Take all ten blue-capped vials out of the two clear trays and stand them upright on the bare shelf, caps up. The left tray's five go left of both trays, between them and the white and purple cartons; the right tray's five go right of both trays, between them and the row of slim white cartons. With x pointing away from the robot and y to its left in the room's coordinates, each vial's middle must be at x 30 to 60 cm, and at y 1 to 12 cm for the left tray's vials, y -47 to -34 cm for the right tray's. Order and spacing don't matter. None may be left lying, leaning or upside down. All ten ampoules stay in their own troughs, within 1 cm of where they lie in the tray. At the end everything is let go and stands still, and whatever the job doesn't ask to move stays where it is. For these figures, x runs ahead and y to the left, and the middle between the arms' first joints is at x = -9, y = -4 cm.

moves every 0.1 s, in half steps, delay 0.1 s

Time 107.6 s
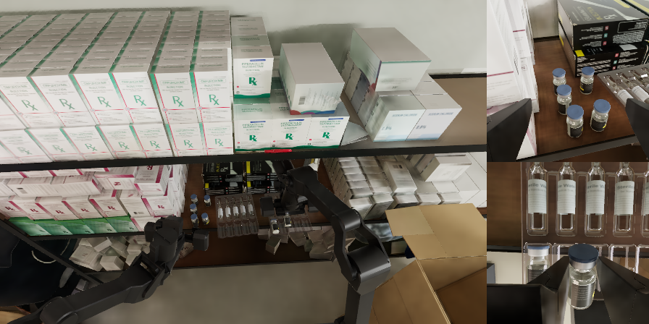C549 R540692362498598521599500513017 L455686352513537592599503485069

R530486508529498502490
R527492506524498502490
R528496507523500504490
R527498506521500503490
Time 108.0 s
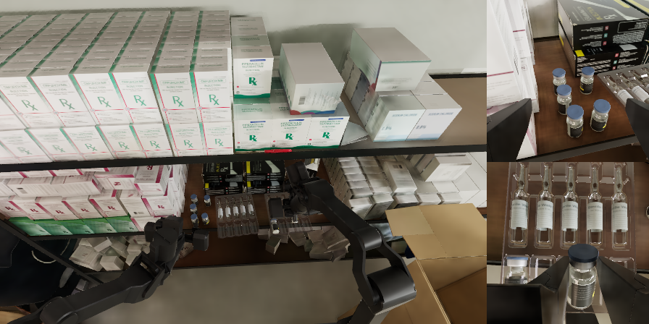C549 R545690363496593537599500513017 L455686352513537592599503485069

R528498504522500501490
R529496505522500501490
R529496505521500503490
R527498506520500502490
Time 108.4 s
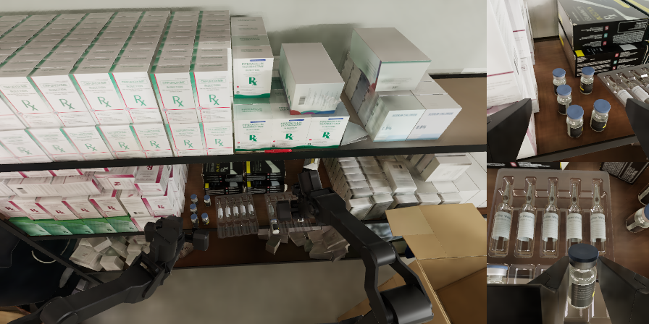C549 R551690364494586550599499513017 L455686352513537592599503485069

R525500505521498503490
R526502503521498503490
R528500504523500504490
R527500506524500502490
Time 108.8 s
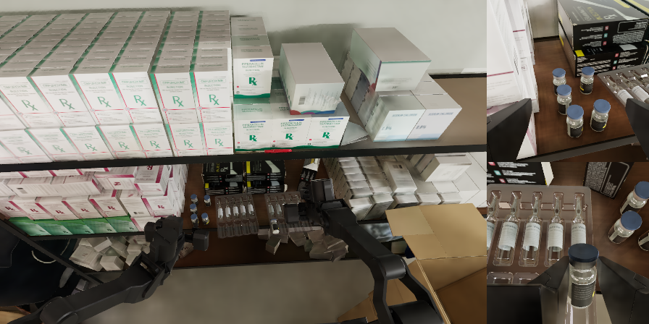C549 R557690365492577564599499513017 L455686352513537592599503485069

R529504505524500502490
R528502504524500502490
R529504505524500502490
R528506504524500502490
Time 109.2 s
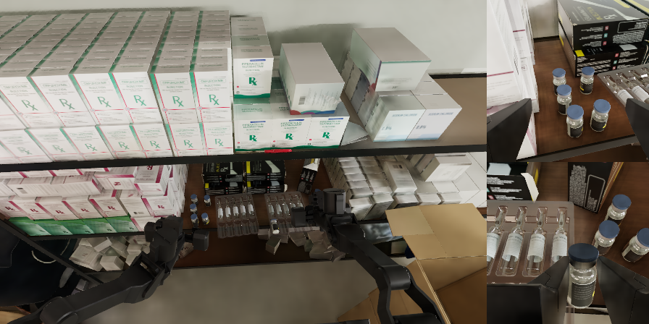C549 R563691365491565576599499513017 L455686352513537592599503485069

R525506505524498502490
R525506505523500504490
R525508505524500502490
R528508504524500502490
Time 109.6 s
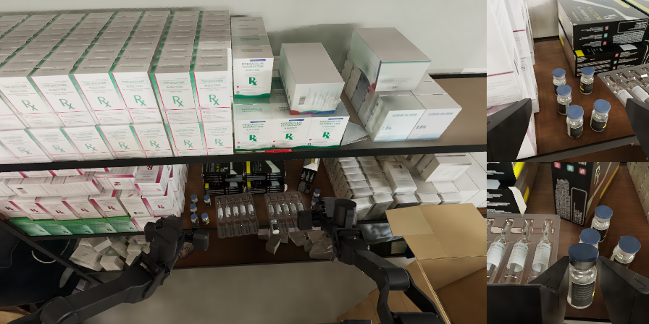C549 R568692366490551585599499512017 L455686352513537592599503485069

R528508504524500502490
R526510503522500501490
R524510502520498502490
R522510501517498503490
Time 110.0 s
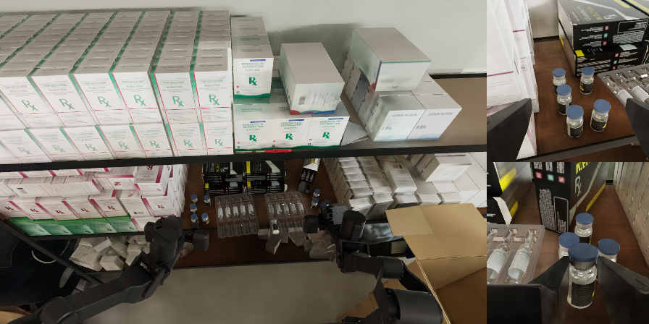C549 R573694367489537592599499513017 L455686352513537592599503485069

R521510500515500502490
R516508500515500502490
R516506500512500502490
R512506500508500502490
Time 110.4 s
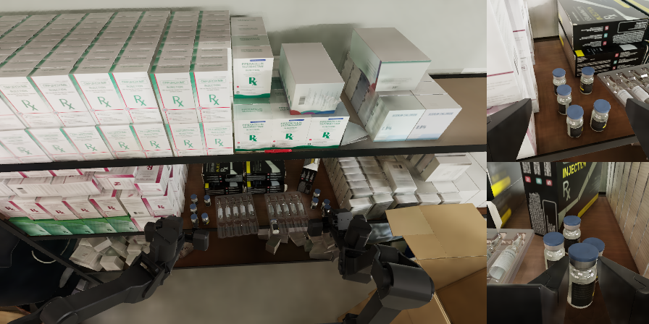C549 R577696367488527595599499513017 L455686352513537592599503485069

R511506501
R511506501504500500490
R509506500
R509506500
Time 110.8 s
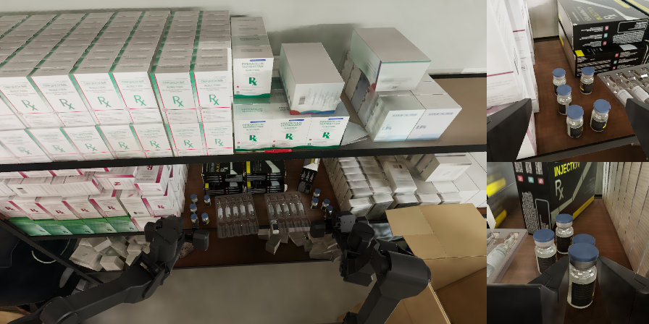C549 R579698367488524596599499512017 L455686352513537592599503485069

R509506500503500499490
R507504500
R509502500
R507504500502500501490
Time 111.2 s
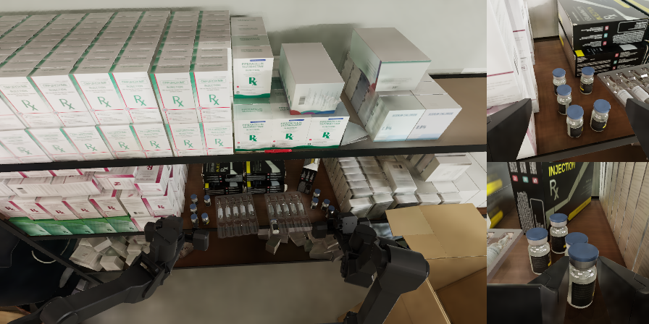C549 R581699367488524596599499512017 L455686352513537592599503485069

R508506502
R506506501504500500490
R506502501
R504504500
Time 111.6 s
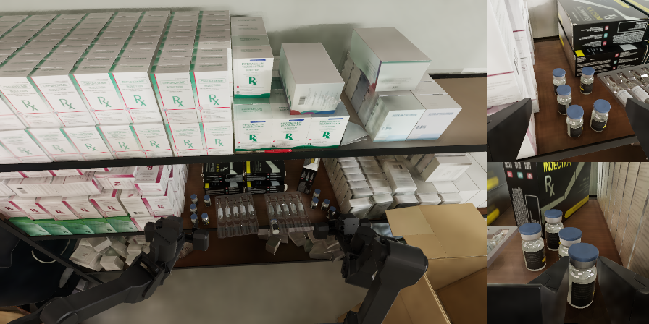C549 R582700367488522597599499512017 L455686352513537592599503485069

R502508501
R500510500
R499506502
R500504500
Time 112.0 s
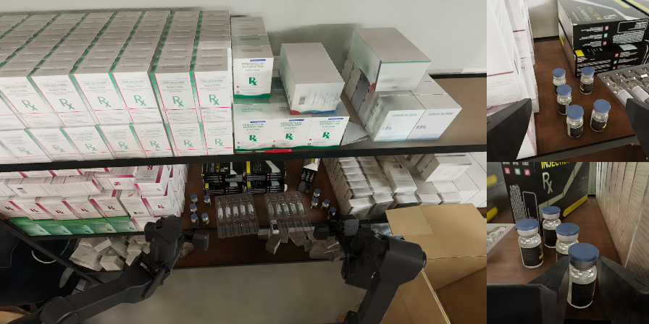C549 R583701367488521597599499512017 L455686352513537592599503485069

hold
hold
hold
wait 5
R500500500500500500514
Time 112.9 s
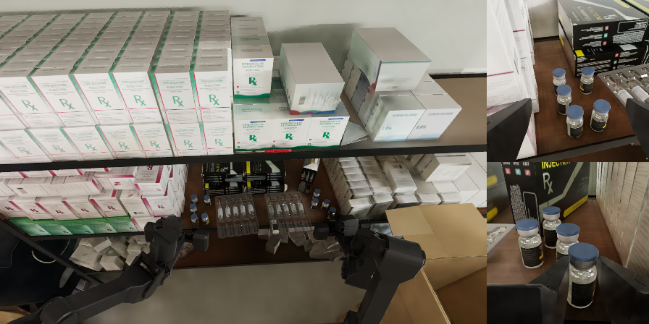C549 R583701367488521597599499512017 L455686352513537592599503485069

R499500502500500500514
R500500500500500500512
hold
R499496502
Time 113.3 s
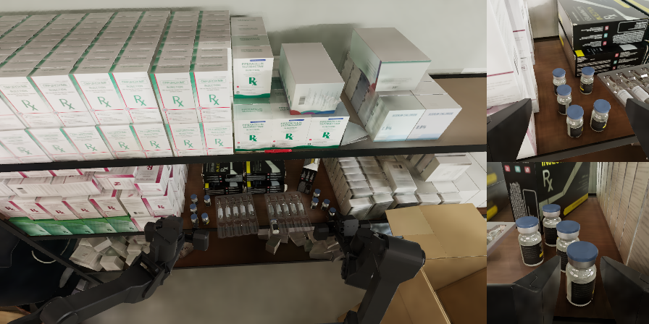C549 R582702367488521597599499512029 L455686352513537592599503485069

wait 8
R501488494
R501476487
R501470482
R501470482
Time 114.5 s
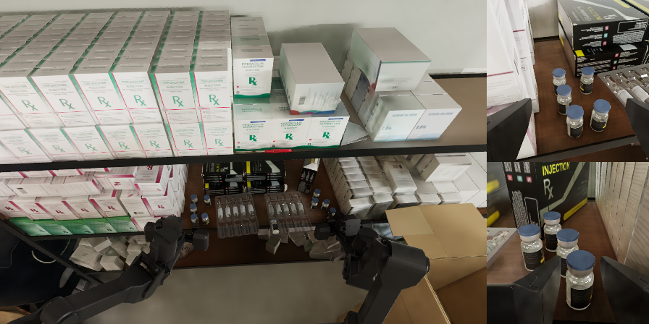C549 R583698365488521597599499512029 L455686352513537592599503485069

R490482490491500500500
R478498494480500498500
R471502498476500498494
R471502498476500498494
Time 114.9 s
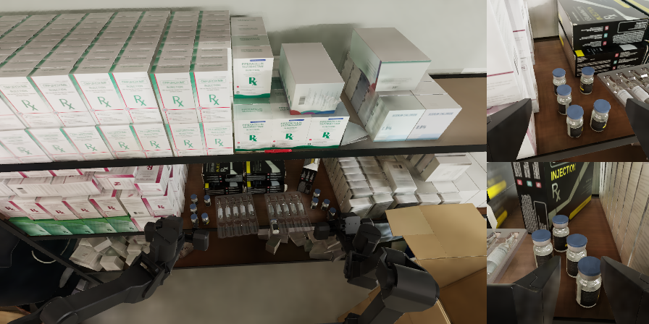C549 R580695364488529595599500513028 L455686352513537592599503485069

R471502498476498498500
R471500498476498498500
R472500496476500498500
R472502496478500499500
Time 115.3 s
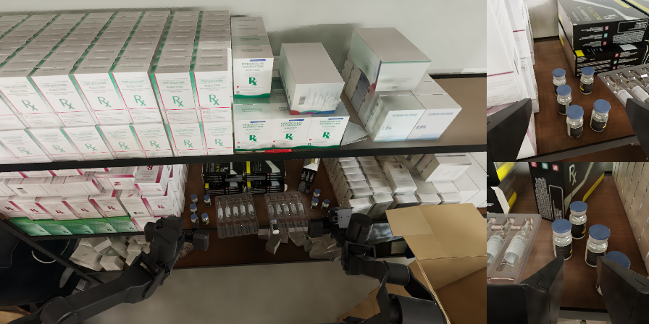C549 R574695363487545588599501514024 L455686352513537592599503485069

R471502498476500498500
R471500498476498498500
R470500497475498500500
R472500496475500500500
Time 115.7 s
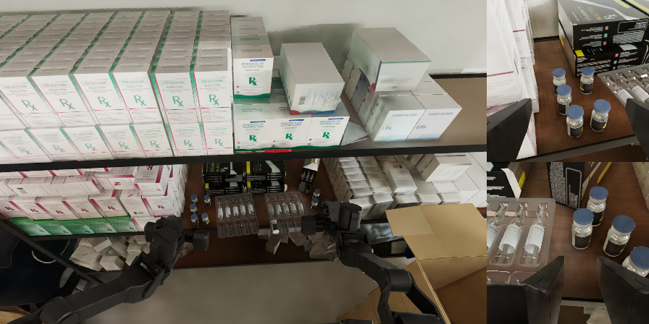C549 R568695363488561578599501515023 L455686352513537592599503485069

R472502496476500498500
R472502496476500498500
R470502497476500498500
R470500497475500500500
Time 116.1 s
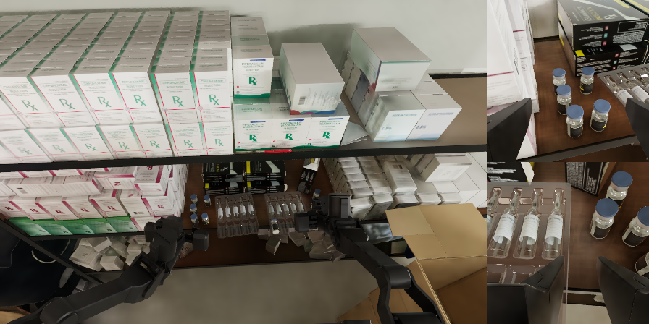C549 R562695363488573567599503515023 L455686352513537592599503485069

R472502496475500500500
R472502496474500497500
R472502496474500497500
R470502497476498498500
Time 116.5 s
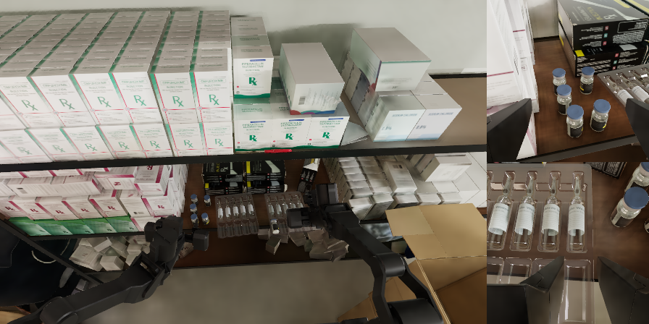C549 R556695362489584553599503514023 L455686352513537592599503485069

R471502498476498498500
R471502498476500498500
R471502495475500500500
R472502496475500500500
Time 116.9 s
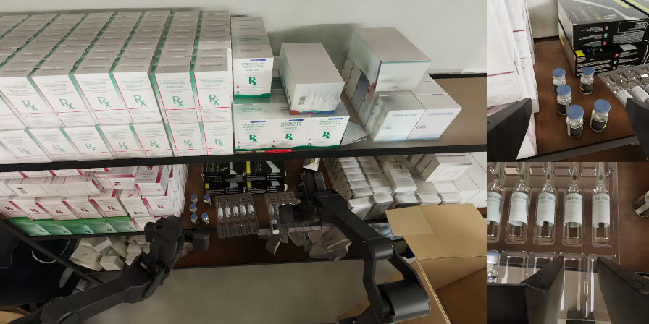C549 R551695362490591540599505514023 L455686352513537592599503485069

R471502498476498498500
R471502498476500498500
R471504495476500498500
R471502495475498500500
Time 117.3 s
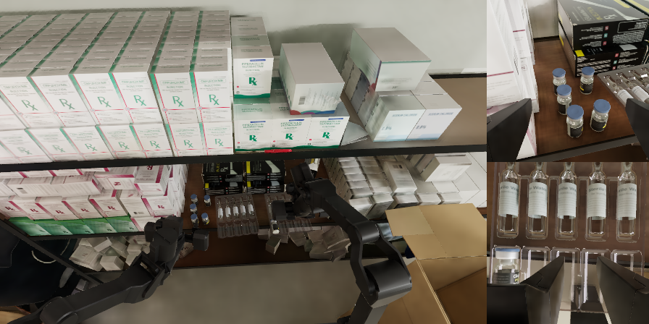C549 R545696362491597522599506513023 L455686352513537592599503485069

R471504495475498500500
R474502497478500499500
R477502496480500498500
R480502498485500498500
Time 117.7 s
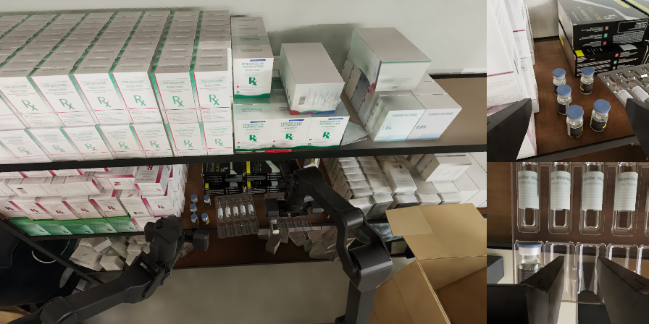C549 R540696361492599508599507513023 L455686352513537592599503485069

R483504497485500498500
R483504497485500498500
R483502497487498499500
R486502497488500500500
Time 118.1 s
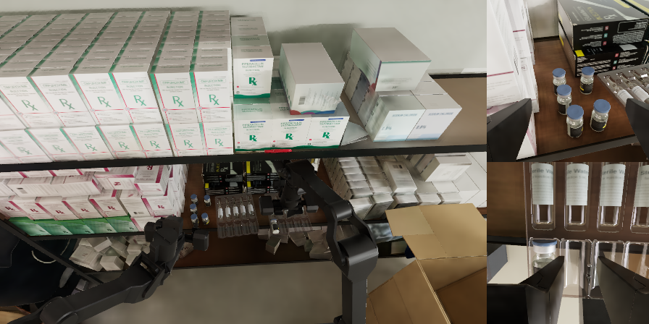C549 R536697361493600496599507513023 L455686352513537592599503485069

R489502499488500500500
R489502499489500499500
R491502500494500499500
R494502499493500500500
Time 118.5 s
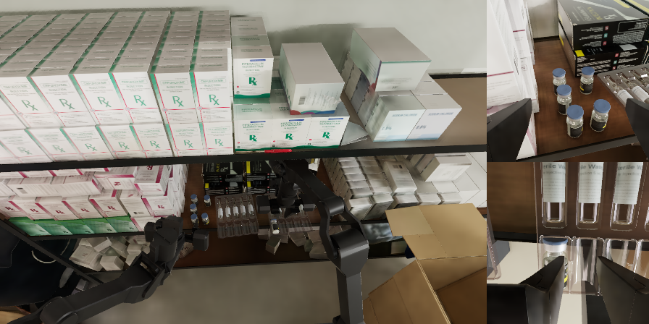C549 R534697361494599490599507512023 L455686352513537592599503485069

R491504500493500500500
R491502500493500500500
R491504500493500500500
R490504497491500500500
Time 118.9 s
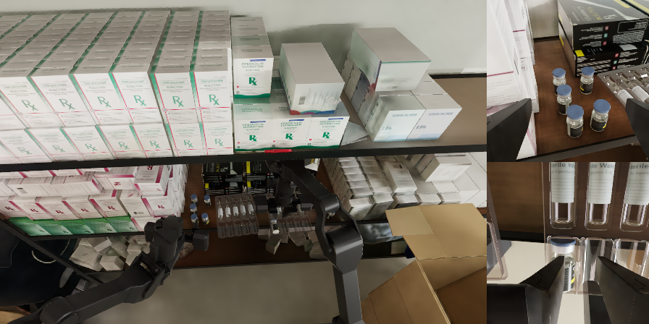C549 R532698361493599486599509512023 L455686352513537592599503485069

R492504498491500500500
R492502498492500498500
R491502500493500500500
R492504498491500500500
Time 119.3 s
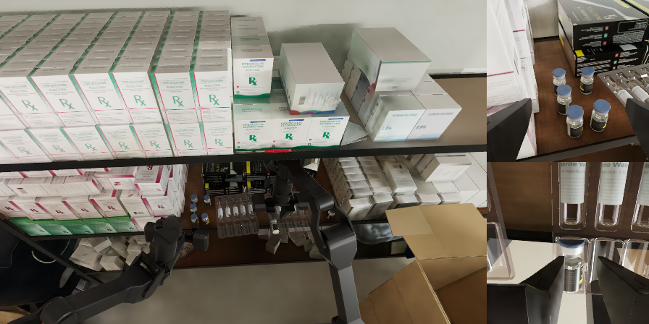C549 R530698361494598480599509512023 L455686352513537592599503485069

R491504500491500500500
R494502499
hold
hold
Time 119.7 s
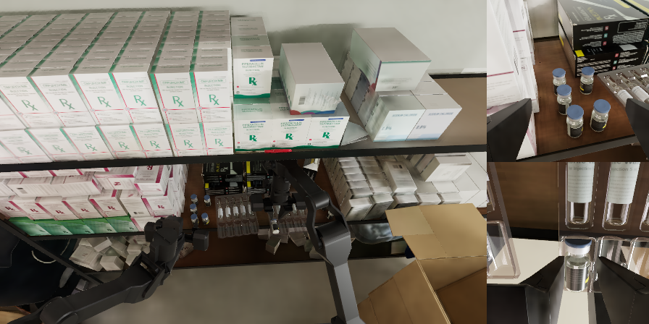C549 R529699360494597476599509511023 L455686352513537592599503485069

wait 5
R499502502
R498506503
R498508503497498501500
R499510502
R500510500496500500500
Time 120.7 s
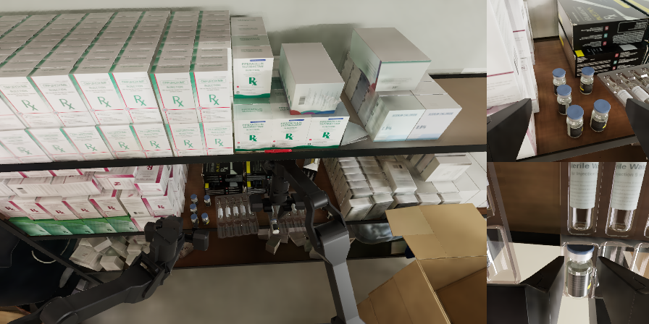C549 R529701361494597475599509511023 L455686352513537592599503485069

R500508500
R500508500
R498508499498500499500
R501506498
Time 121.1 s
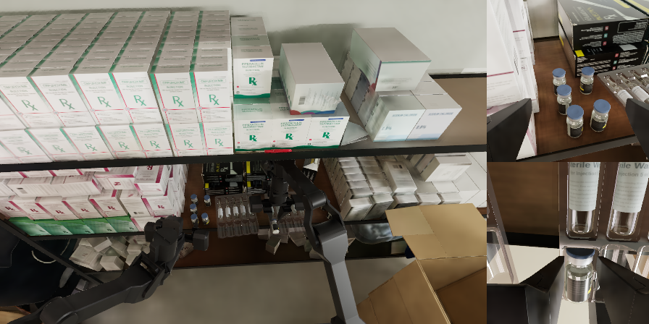C549 R529702361495596473599509511023 L455686352513537592599503485069

R500506500
R500506500
R500504500500500500486
R500502500500500500486
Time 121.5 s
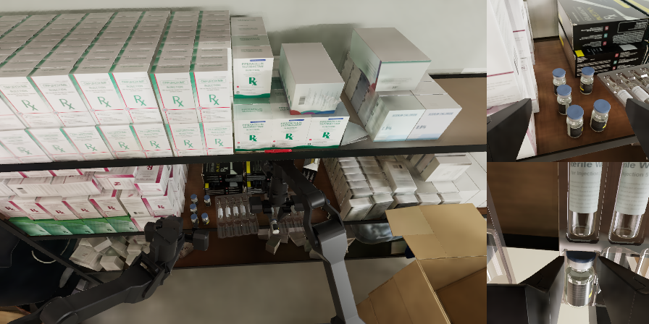C549 R529703361495596472599509511019 L455686352513537592599503485069

R500502500500500500491
R500502500500500500493
R500500500500500500493
R500500500500500500493
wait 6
R502488501502500501490
R501478503504500500490
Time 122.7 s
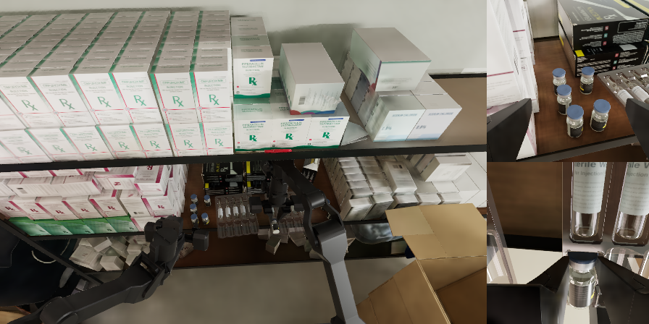C549 R529703361494596473599509511016 L455686352513537592599503485069

R500470504513500501490
R498466503520502502490
R506476510526502503490
R515486518529502502490
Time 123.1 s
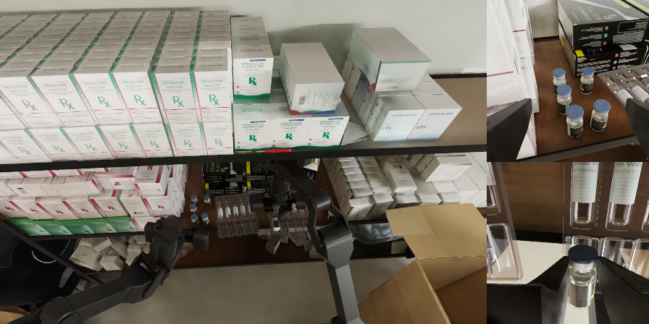C549 R529697361493598484599509511016 L455686352513537592599503485069

R519490520532502500490
R519488520534502501490
R519486520536500502490
R520484521538502501490
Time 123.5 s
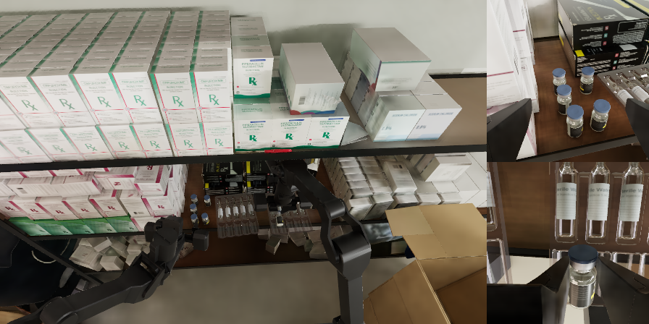C549 R533695365492599507599507512016 L455686352513537592599503485069

R520484518538502501490
R520486518538502501490
R520488518536500502490
R522490517534502501490
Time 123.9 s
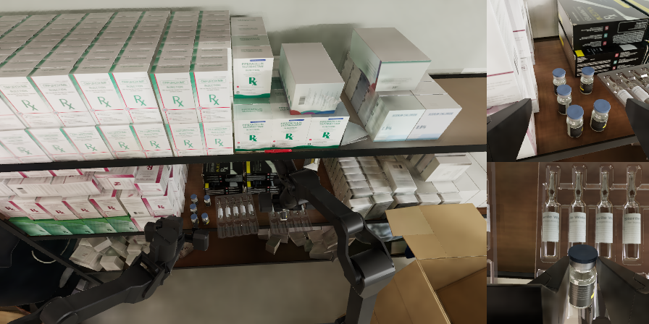C549 R537692368492594533599504513016 L455686352513537592599503485069

R524490518531502502490
R522492517531502502490
R524492518530502501490
R525494517528502500490
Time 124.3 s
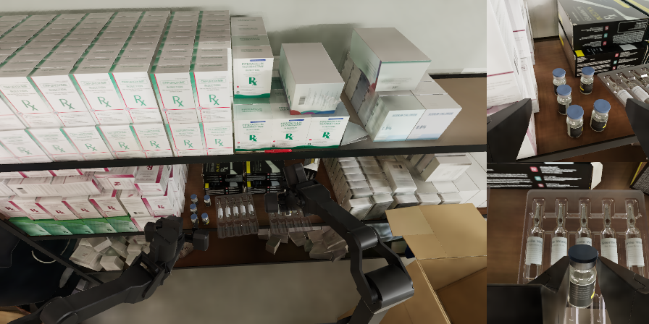C549 R542690371492585553599503512016 L455686352513537592599503485069

R523494516525500500490
R524496514525500500490
R526498515525502500490
R524498514524502502490
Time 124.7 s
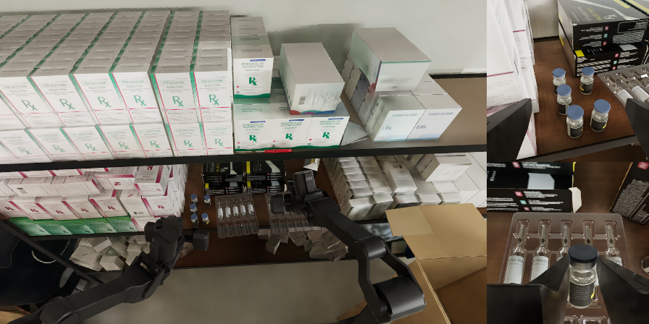C549 R546690374492576565599501512016 L455686352513537592599503485069

R526498510524500502490
R526496510527500501490
R526498508527500501490
R528498504527502501490
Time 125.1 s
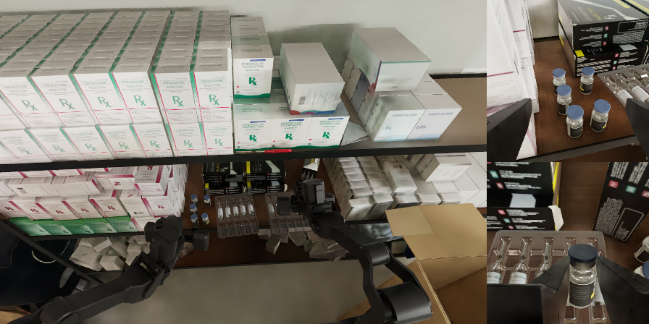C549 R552690376492561579599500511016 L455686352513537592599503485069

R530498501527502501490
R530498501525500500490
R525498496523500500490
R526500492521502500490
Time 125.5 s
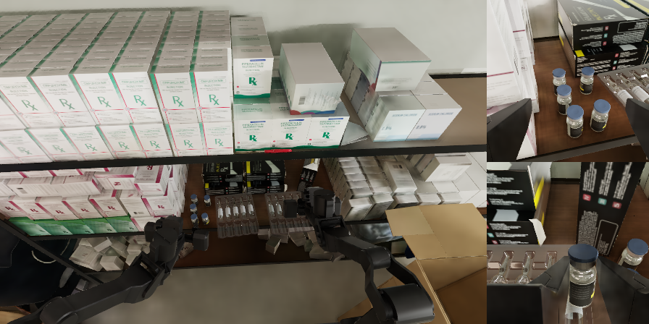C549 R558690376492547588599499510016 L455686352513537592599503485069

R522502485515500502490
R523504483511500501490
R520502481509500500490
R516506484507500500490
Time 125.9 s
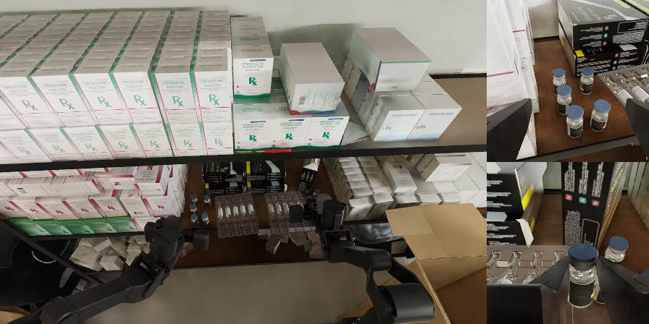C549 R562691373492539592600499509016 L455686352513537592599503485069

R514512487
R513514489
R510512490
R507512492
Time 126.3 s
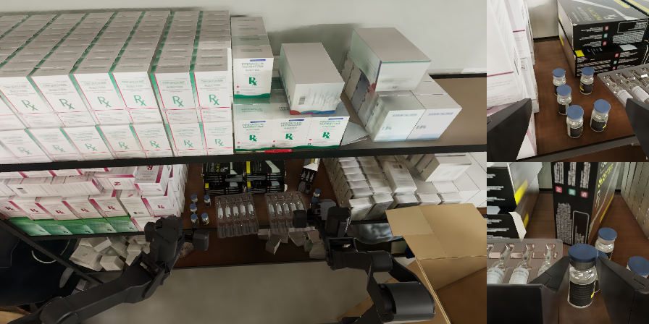C549 R565693370492537593600498509016 L455686352513537592599503485069

R505514496
R505514496
R505512499
R504510498
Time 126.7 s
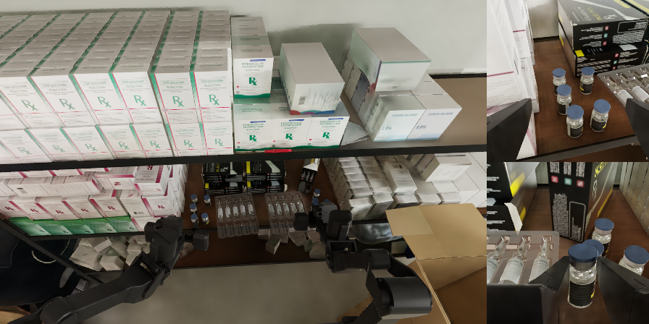C549 R566696369492537593600499509016 L455686352513537592599503485069

R502510497
R504510498
R504508498
R504508498
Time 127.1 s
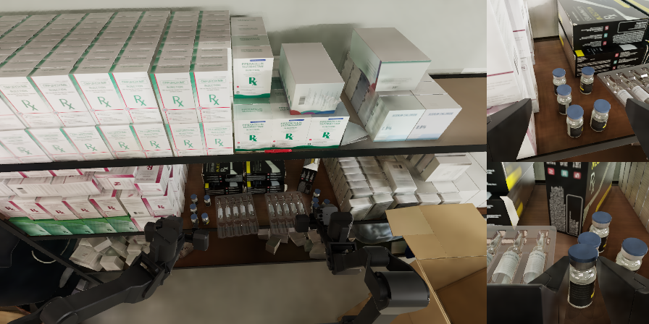C549 R567697369492537593600499509016 L455686352513537592599503485069

R502508497
R501508498
R503508499
R503504499
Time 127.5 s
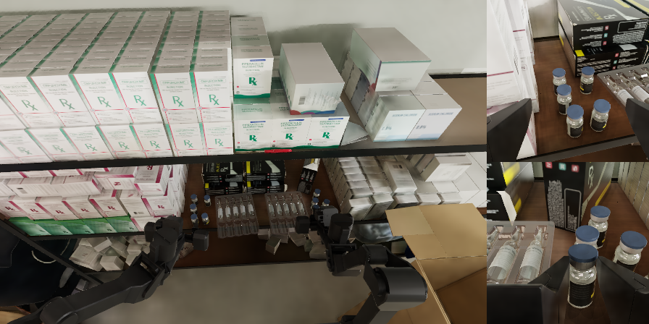C549 R568699369492537593600499509016 L455686352513537592599503485069

R500506500
R500508500
R500510500
R500508500
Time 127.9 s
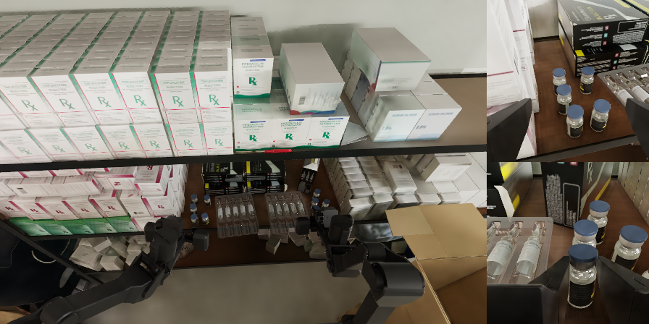C549 R568700369492537593600499509016 L455686352513537592599503485069

R498504499
R499504497
R499504497
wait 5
R500502500500500500514
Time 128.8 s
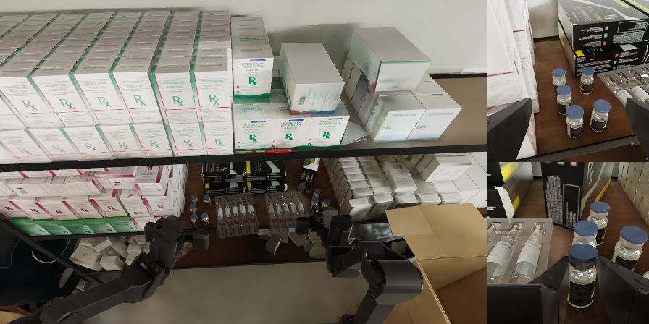C549 R568700369492536593600498509016 L455686352513537592599503485069

R500500500500500500514
R498502499500500500512
R499496502
R501496503
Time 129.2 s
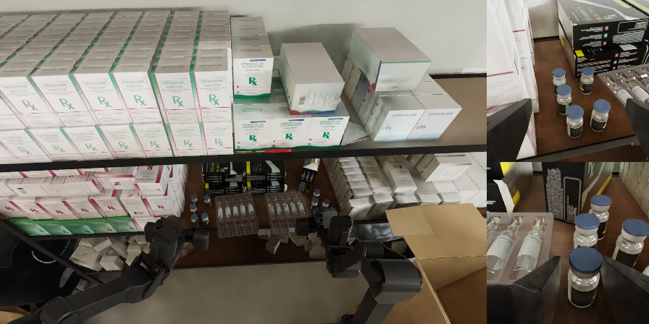C549 R568701368492537592600499509029 L455686352513537592599503485069

R501496503
hold
R501486494
R501476487
R501470482
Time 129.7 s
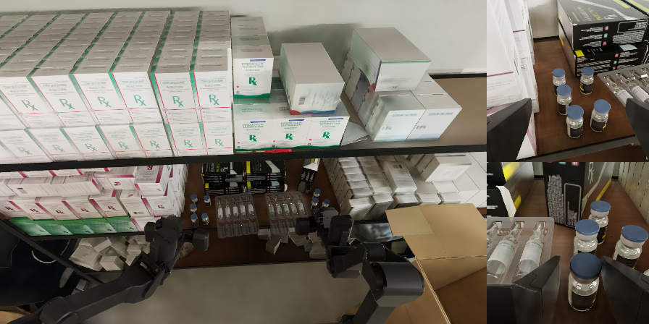C549 R568699368492537593600498509029 L455686352513537592599503485069

R502468485
R502462480491498500500
R502454476485500498500
R503452470478500499500
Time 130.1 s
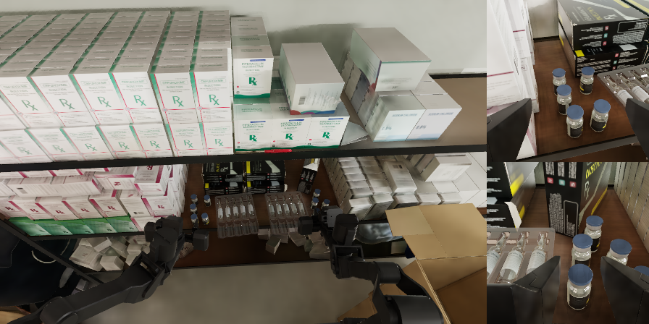C549 R568691363492542590600499509029 L455686352513537592599503485069

R503448467476500498500
R503452470476500498539
R501458470476500498539
R503476483485500498525
